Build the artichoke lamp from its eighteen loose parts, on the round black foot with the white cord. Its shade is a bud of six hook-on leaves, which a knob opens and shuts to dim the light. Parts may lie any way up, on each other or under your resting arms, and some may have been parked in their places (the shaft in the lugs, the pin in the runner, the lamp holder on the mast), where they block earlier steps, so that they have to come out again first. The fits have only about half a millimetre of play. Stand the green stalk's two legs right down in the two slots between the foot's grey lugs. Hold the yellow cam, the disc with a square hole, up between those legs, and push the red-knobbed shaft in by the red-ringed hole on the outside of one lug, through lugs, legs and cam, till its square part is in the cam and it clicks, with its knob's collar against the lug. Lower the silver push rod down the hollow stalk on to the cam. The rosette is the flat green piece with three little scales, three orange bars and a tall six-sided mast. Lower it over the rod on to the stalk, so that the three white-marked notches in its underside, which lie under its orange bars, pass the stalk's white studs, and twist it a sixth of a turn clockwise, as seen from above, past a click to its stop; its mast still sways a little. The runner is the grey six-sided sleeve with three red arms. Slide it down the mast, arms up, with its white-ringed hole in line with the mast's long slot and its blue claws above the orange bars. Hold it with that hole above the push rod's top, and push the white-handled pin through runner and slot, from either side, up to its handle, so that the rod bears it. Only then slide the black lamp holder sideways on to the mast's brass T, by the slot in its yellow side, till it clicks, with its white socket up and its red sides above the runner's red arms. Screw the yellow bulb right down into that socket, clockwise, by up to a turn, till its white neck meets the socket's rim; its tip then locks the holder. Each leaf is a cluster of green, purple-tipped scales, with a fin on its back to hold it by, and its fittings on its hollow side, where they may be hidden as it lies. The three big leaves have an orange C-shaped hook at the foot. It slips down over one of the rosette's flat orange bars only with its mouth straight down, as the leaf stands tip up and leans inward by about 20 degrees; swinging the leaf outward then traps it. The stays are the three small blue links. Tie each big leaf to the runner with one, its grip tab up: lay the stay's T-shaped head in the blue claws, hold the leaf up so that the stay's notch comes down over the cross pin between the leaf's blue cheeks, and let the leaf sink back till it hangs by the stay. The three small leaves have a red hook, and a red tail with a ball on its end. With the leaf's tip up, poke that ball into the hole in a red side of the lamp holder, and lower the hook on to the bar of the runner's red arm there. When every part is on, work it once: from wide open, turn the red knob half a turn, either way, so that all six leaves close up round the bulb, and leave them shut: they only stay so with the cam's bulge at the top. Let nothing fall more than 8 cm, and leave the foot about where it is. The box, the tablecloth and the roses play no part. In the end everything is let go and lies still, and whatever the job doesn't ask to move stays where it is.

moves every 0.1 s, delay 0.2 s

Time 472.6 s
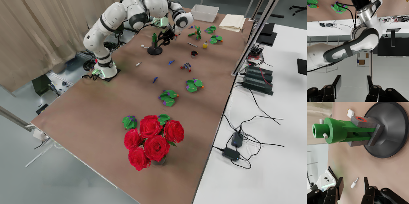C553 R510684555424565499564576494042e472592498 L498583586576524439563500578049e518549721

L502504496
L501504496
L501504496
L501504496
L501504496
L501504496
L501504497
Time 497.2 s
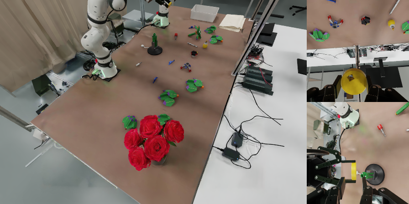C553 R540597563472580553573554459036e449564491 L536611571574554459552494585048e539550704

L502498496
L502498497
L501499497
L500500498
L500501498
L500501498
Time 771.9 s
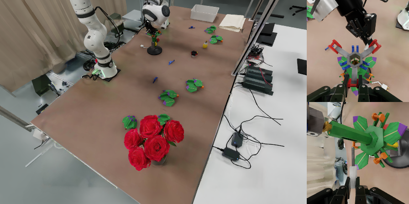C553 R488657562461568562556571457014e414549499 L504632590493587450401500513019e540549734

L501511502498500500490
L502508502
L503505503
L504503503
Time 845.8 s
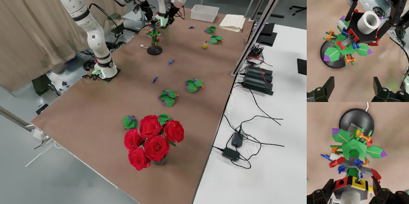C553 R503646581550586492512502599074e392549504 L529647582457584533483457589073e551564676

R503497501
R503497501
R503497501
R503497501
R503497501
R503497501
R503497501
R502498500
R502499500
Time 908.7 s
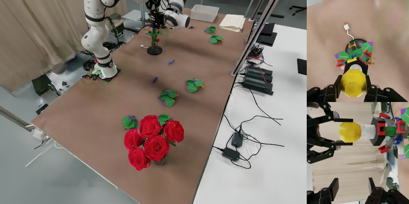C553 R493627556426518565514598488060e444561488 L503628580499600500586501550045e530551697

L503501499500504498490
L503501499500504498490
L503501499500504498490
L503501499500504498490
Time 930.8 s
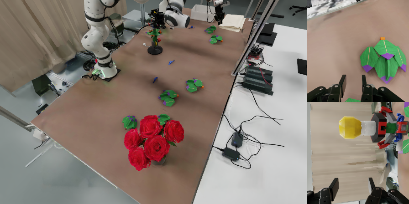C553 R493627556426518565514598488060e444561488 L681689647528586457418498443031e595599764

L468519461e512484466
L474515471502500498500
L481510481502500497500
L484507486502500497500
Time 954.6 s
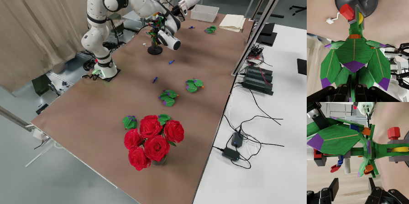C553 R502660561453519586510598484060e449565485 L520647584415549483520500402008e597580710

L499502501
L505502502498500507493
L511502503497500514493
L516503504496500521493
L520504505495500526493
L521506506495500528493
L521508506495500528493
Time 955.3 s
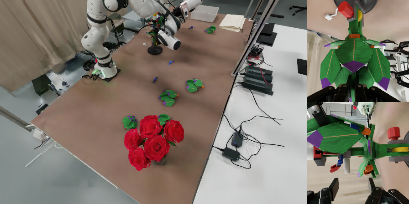C553 R502660561453519586510598484060e449565485 L524648585408534481520499402008e603590711

L519509506495500527493
L518510505495500526493
L512507503497500518493
L510507503497500516493
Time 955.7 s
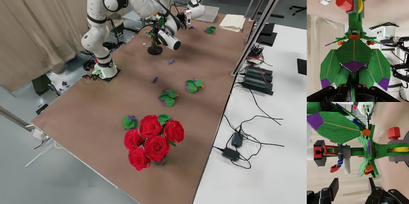C553 R502660561453519586510598484060e449565485 L529650586403509480520499402008e610605713

L508506502497501514493
L508506502497501514493
L505504501498501510493
L505503501498501510493e501511493
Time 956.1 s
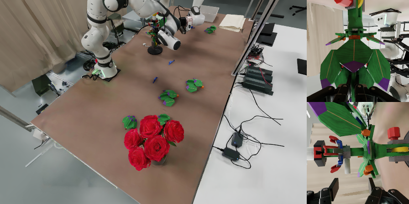C553 R502660561453519586510598484060e449565485 L532652587402493479521499402008e613618714

L504503500498501510493e500509491
L504503500498501511493
L505503500498501511493
L503502500498501508493
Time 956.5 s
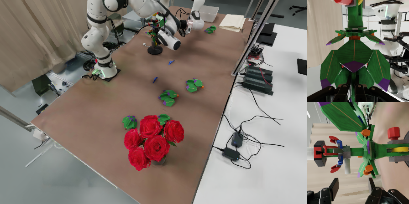C553 R502660561453519586510598484060e449565485 L534654587404482479521500402008e614625714

L502500499499501506493e499499490
L500498499499501503493e499493491
L499497499
L499496498
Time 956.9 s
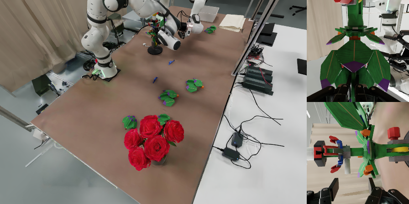C553 R502660561453519586510598484060e449565485 L535656588406474479521500402008e614629713

L499496499
L499496499
L499496499
L499496499
L499496499
L499496499
L499496499
L499496499
L499496499
L499498499
L500499499500500500493
L500499499
L499499499e499485492
Le499485492
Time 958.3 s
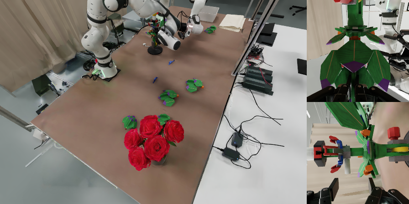C553 R502660561453519586510598484060e449565485 L535656588406474479521500402008e614629713

hold
L499498499
L499498499
L499498499
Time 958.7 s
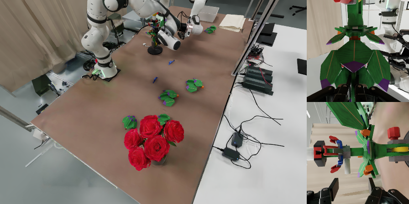C553 R502660561453519586510598484060e449565485 L535656588406473479522500402008e614629713

L499498499
L499498499
L499498499
L499498499
L499498499
L499498499
L499498499500501498516
L499498499500501498516
L499498499500501498516
L501496499
L506492498
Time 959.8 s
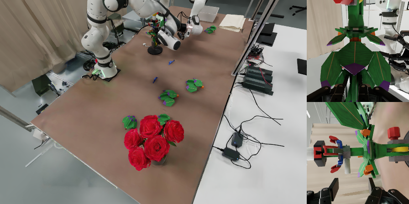C553 R502660561453519586510598484060e449565485 L534658588406473480521500402024e614629712

L508492499
L507491499
L507491499
L506492500
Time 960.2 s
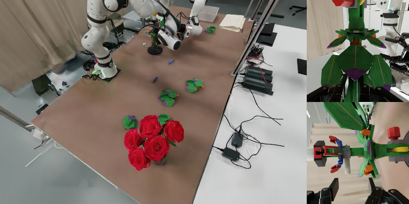C553 R502660561453519586510598484060e449565485 L534658588406474480521500402024e614628711

L505492500
L505492500
L504493501
L503495501
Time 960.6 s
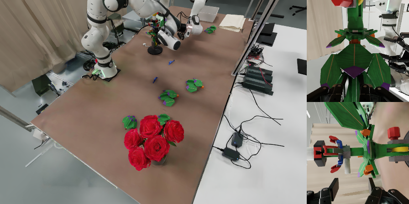C553 R502660561453519586510598484060e449565485 L534657587405475479521500402024e614627711

L502495501
L501496501
L501496500
L501496501
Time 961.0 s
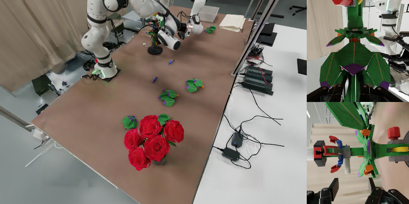C553 R502660561453519586510598484060e449565485 L535657587405475480521500402024e613625711

L502496501
L502496501
L502496501
L502496501
L502496501
L502496500
L502497500
L501498500
hold
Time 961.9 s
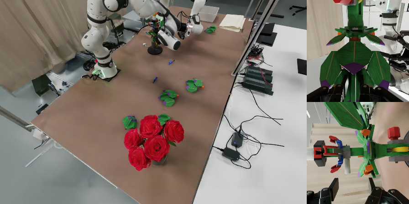C553 R502660561453519586510598484060e449565485 L535656587405474480521500402024e613625711

hold
L506500501
L511502502
L516503503
L518506505
L519508507e500494502
L520510508e500494502
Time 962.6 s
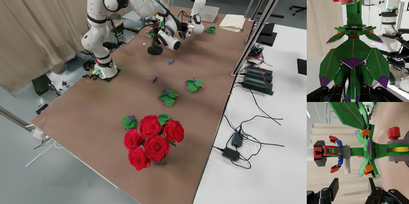C553 R502660561453519586510598484060e449565485 L539655587406474480521499402024e613625711

L520510508
L519510507
L519509506
L519509507
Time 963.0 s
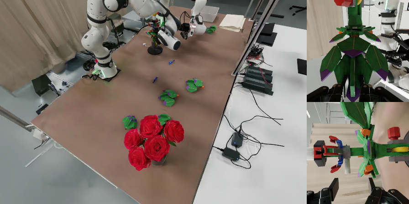C553 R502660561453519586510598484060e449565485 L544657589405474480521499402024e613624711

L513508506
L512509506
L511509507e500498500
L511510507e500498500
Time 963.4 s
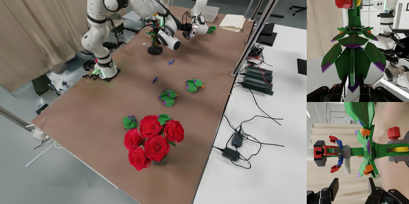C553 R502660561453519586510598484060e449565485 L549658589406474480521499402024e613624712

L509509506
L508509505
L507508504
L508509504
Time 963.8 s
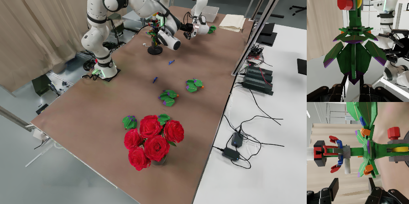C553 R502660561453519586510598484060e449565485 L551658590405474480521499402024e613623712

L509509505
L507509504
L504509504
L501508504
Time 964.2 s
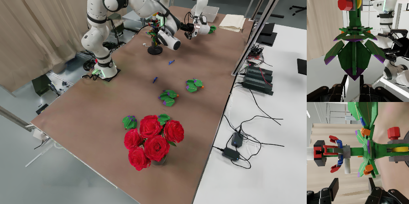C553 R502660561453519586510598484060e449565485 L554659591406474480521499402024e613623712

L500508504
L500508504
L500508504
L500508504
L500508504
L500507503
L499505502
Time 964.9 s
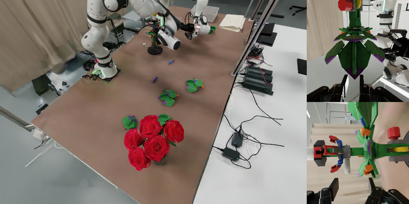C553 R502660561453519586510598484060e449565485 L554659591406474480521499402024e614623712

L499503501
L499502501
hold
hold
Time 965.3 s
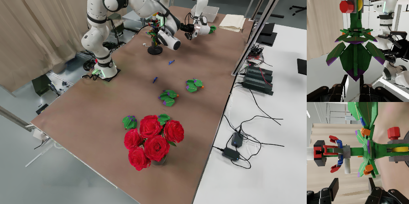C553 R502660561453519586510598484060e449565485 L554660591406474480521500402024e613623711

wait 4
R501500496 L504498495
R501499491498500499500 L510496490
R502498483497500499500 L523488477
R503497476495500498500 L534481465
R502496465493499497500 L545471453
R501494457492498497500 L552463444e488507447
R500491452491498497500 L538477438498501497500e482510437
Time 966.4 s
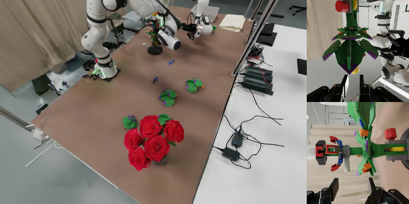C553 R503660555455522586512598481060e447564485 L562657586405476480521498402023e612623706

R501489450490498497500 L521496434495501491500
R500489453490498498500 L490528442491502484500
R500489456491498498500 L468555453488504479500
R500490461492498499500 L458575468484506475500
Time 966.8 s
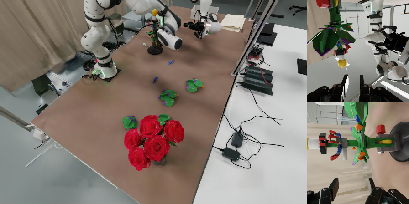C553 R503657541456531584516595473060e442561483 L569651568403485482519491402023e607623691

R500491465492498499500 L457585477481507473500e478507461
R500492469493499500500 L463588483476510471500e478505465
R499492472493499500500 L467590488472513467500
R499493477495498501500 L477583489468518465500
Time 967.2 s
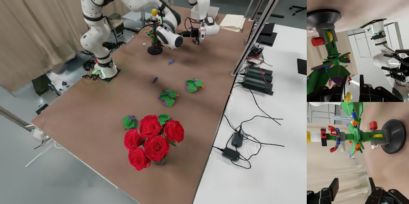C553 R503654530457538582518593467060e438558483 L554673561401511493503467406023e600624676

R499494480495498501500 L485574490466521464500
R500496483496498501500 L497559488465525465500
R500497484496498501500 L505549487465528466500
R500498488497498501500 L513535484466531467505
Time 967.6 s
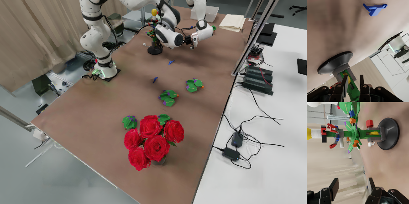C553 R503652525458541581519591463060e435557482 L546696558410544504468440427023e593623668

R501498491497498502500 L517526481466533469505
R501499494498498502500 L521513476467535470505
R501499495498498502500 L523504473468536471500
R501500495498498502500 L523491469470538472500
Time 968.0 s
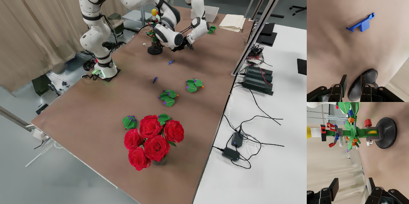C553 R502652523458542580519591462060e435556482 L548703553433573509428437470028e586616662

R501500495498498502500 L523482466471539473500e474472488
R501500495498498502500 L521470462472540473500
R501500495498498501500 L520462460473541473500
R501500495498498501500 L515459460475541473500
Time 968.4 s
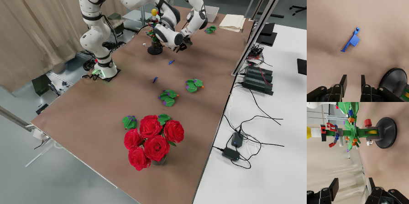C553 R502652523458542580519591462060e435556482 L553695543459591504412459524028e579608658

R502500496 L510460460477541473500
R501500496 L500492472483531480500
R501500496 L491525484489521486500
R501500497 L488553498494511493500
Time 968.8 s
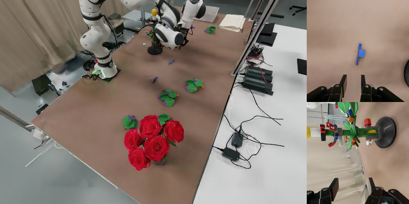C553 R502652522458543580519590462060e435556482 L555679531485598491425494566028e572600657

R501500497 L488567508497505498500
R501500497 L489562511
R502500497 L490553511
R502500498 L492540509
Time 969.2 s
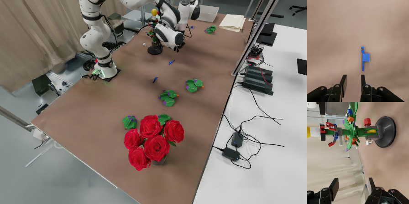C553 R502652522457543579519590461060e435556482 L551692531491599488433503574028e571599656

R502501499 L493532508500497501500
R501502500 L495522505500497501500
R501502500 L496517503499496501500
R501502500 L497514501499496502500
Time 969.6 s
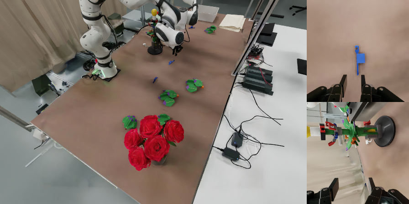C553 R502651522457544579519590461060e435556482 L550700534491599489435503576028e572601656

R501502500 L498513501499496502500
R501502500 L498513501499496502500
R501502500 L498513501499496502500
R501502500 L498513501499496502500
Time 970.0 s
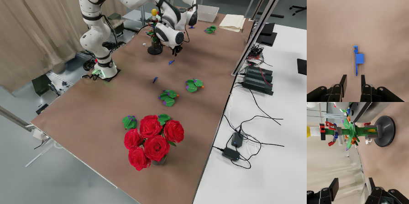C553 R502651522457544579519590461060e435556482 L549700533491599488435503576028e572601656

R501502500 L498513502499496502500
R501502500 L498513502500496502500
R501502500 L498512502500497502500
R501502500 L498510501
R501502500 L498509500
L498509500
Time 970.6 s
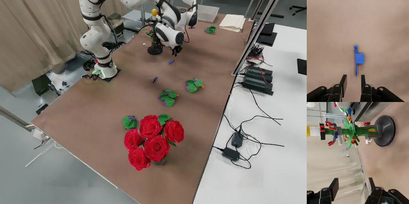C553 R502651522456543579519590461060e435556482 L549701534491599488434503575028e573601656

L498509500
L498509500
L498509500
L498508500
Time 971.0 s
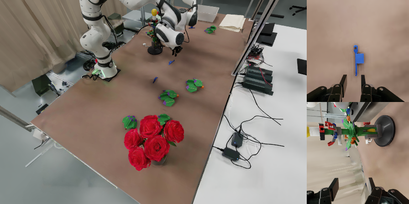C553 R503652521456543579518590461060e435557482 L550701534491599488433503574028e573602656

L498506500
L498503500
hold
L498497500
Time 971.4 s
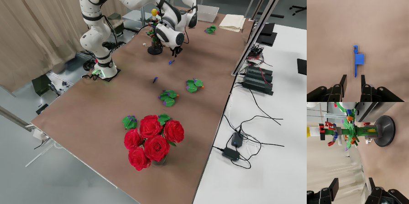C553 R503652521456543579518590461060e436557482 L549704534490599488432502573028e573603656

L499496500
L500497500
L501499501
L501500502
